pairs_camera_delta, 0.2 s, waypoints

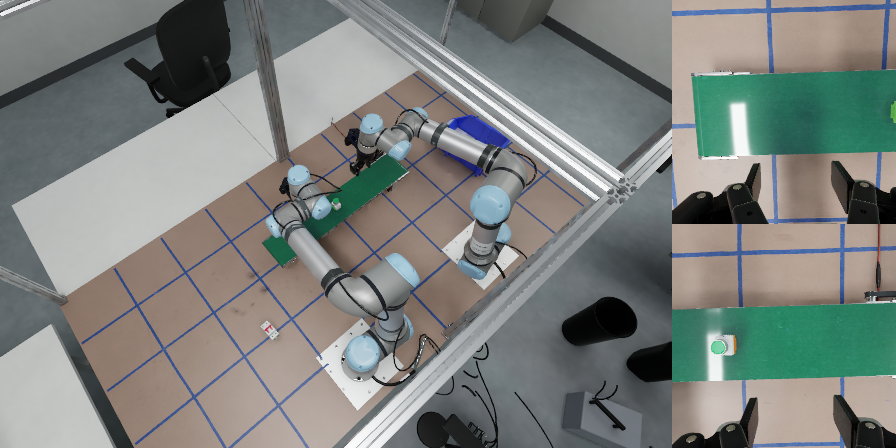R 112 -230 1664, -4 41 91, 77 -57 29, 63. L -132 -31 1613, 0 45 89, 77 -57 29, 62. Camera 1675, 0 -45 -89

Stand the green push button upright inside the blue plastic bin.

R: position x=-79 y=+68 z=+44 rotation rx=-2.1 ry=+1.6 rz=-0.8 grip=-1 | L: position x=-46 y=+41 z=-40 rotation rx=-0.1 ry=+0.1 rz=-0.1 grip=+1
